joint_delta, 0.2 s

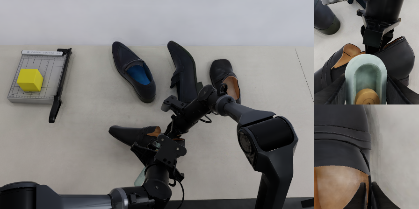R joints 19 119 -68 50 62 -65, 289 -67 50, -28 61 -74, 65 -44 -61, 5. L joints -78 102 -61 59 51 -79, 215 -41 140, 69 -14 -71, -49 -81 -32, 42. Camera -11 3 859, 47 -5 -88, -4 -100 4

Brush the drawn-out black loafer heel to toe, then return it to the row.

R500500500500500500495 L458582431525560484458
